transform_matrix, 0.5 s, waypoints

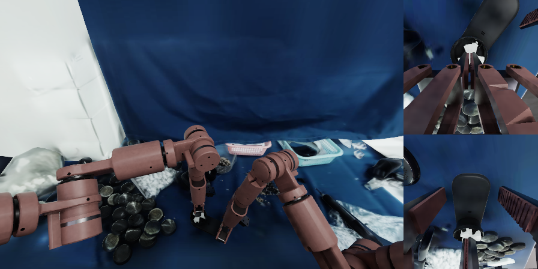R 383 -70 29, 10 23 -97, -92 40 0, 71. L 423 9 64, 0 0 -100, -99 -14 0, 2. Base. Camera 54 -1 672, 80 -1 -60, -2 -100 -1
right matrix: -0.385 -0.918 0.098 0.383 -0.889 0.398 0.229 -0.070 -0.249 0.001 -0.969 0.029; gripper: 0.071
left matrix: 0.143 -0.990 0.003 0.423 -0.990 -0.143 0.004 0.009 -0.004 -0.004 -1.000 0.064; gripper: 0.002
base: 0.000 0.000 0.000

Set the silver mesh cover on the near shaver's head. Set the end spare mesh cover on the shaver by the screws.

right matrix: 0.255 -0.967 0.012 0.400 -0.957 -0.251 0.145 -0.082 -0.137 -0.049 -0.989 0.056; gripper: 0.072
left matrix: 0.121 -0.993 0.014 0.419 -0.985 -0.122 -0.121 0.025 0.122 0.001 -0.993 0.084; gripper: 0.040
